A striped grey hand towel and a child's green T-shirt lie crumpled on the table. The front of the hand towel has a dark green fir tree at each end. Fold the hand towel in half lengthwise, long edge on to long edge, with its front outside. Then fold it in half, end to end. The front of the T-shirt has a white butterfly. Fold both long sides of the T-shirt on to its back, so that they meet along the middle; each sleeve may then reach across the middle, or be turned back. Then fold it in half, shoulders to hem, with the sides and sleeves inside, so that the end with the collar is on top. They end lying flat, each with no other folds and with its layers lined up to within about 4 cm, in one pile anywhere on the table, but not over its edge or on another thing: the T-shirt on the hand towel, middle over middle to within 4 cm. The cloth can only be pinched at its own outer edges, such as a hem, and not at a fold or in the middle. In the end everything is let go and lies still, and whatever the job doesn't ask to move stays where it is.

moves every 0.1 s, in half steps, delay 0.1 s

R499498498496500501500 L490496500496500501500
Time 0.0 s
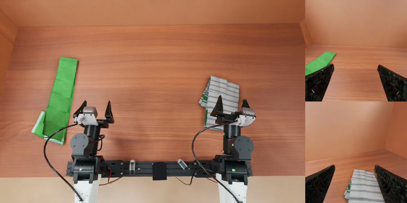C572 R573671308514497599598512486092 L444680308505509599600496495091

R497496497491502502500 L482492500493500501500
R496484493484504503494 L463482502483502501494
R497462487483506504494 L453456502480508504494
R500448484482510507491 L449440503478514505491
R503446485481512508494 L454436504477522506494
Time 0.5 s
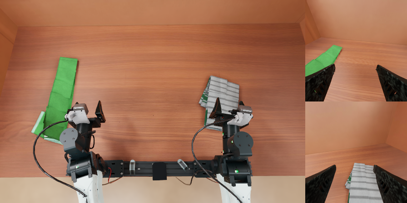C572 R571674306513515598598510485084 L431681308496527596600494506083

R505452488484512508500 L471440506484526508500
R507452486484514508494 L468436508486528511493
R504454486481514508494 L458436509483524511493
R504454489486514509500 L455438511487520513500
R507452489485516510494 L446436513488520517494
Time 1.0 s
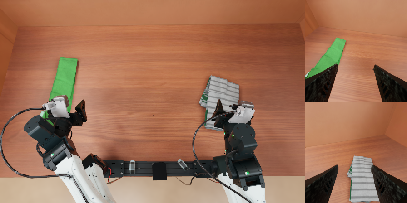C572 R569670303516536592598509480076 L420676308503548588600491501074

R505456488482516510494 L438436510486518517494
R504454492485514510500 L438440512487514519500
R502454493485514510494 L433440513485514520493
R501456492482514510494 L428444510481512518493
R498456494486512509500 L425446510485510520500
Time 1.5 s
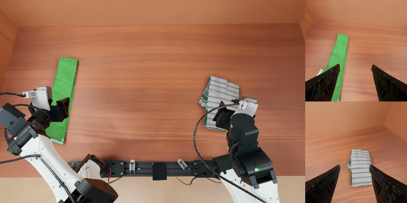C572 R569667300519556581596506473066 L409669309509564576599490497063

R498456494486512511500 L420452509482508520500
R498456491483512511500 L416454505476508517500
R496458495485510510500 L420456506478506518500
R493460498485510510494 L416458505478506518500
R489464496483508511494 L419460502477506516500
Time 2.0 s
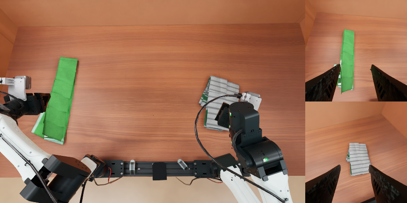C572 R569663297522570568594502466063 L395663310510577563600492495063

R487464497485508513500 L417462503478504518500
R485466497485506513500 L427470503481504515500
R485468497487506513500 L439472501485504513500
R487470500489506512500 L447476502486504511500
R490472500493506511500 L454480501490502510500
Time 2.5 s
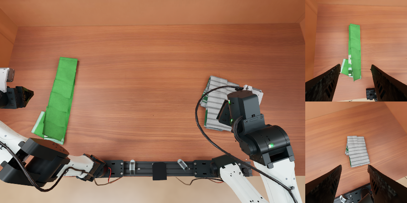C572 R568660295522581554593500463060 L383658311508586550600495493063

R491476502495506509500 L462482500492502509500
R492476499494506508500 L467484501494502508500
R493476498491506508500 L469484500495502507500
R493474498491506508500 L470486501495500507500
R493476501494506508500 L474488500
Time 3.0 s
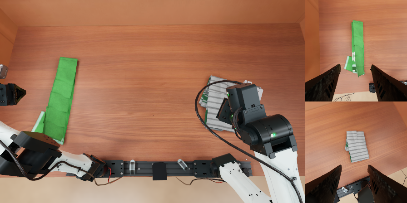C572 R566658293521587544592498462060 L379656311506589545600497492063

R496478501496506508500 L480490501
R496478501496506508500 L486492501
R497482503499506506500 L487492500
R498484504504504505500 L488494502
R500486503504504505500 L490492500
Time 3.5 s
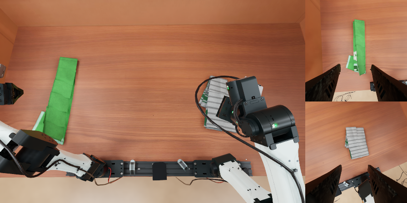C572 R565657293519590538592497461060 L377655311505590544600498493063

R500486503505504503500 L493494501
R500484503505504503500 L496496501
R501488502
R501494502
hold
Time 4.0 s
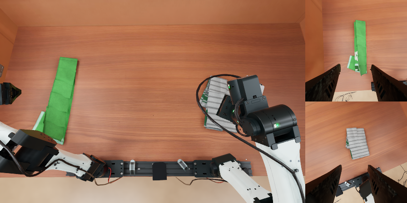C572 R565655293519590540591499459060 L376655311504590544600499493063

hold
hold
R506506508
R511516514500498500500
R523534531499494498495
R532558539495488497495
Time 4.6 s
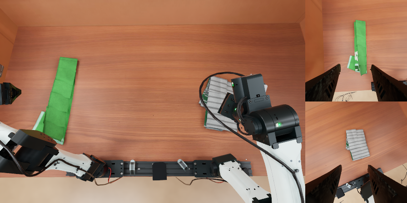C572 R568656296519589542589502455058 L376655311504590544600499493063

R524554527492484496500
R522558526489480496495
R525562537490480498495
R533574543489482499500
R531580541487480500495
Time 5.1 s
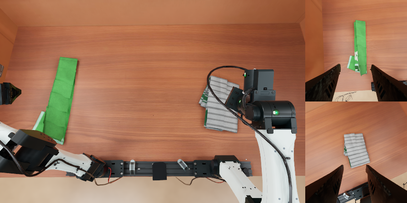C572 R576665305519589542590502457052 L376655311504589544600499492063

R530580540489478499495
R529578541490478500500
R530580540490478500495
R530580540490480500495
R529580538488480502500
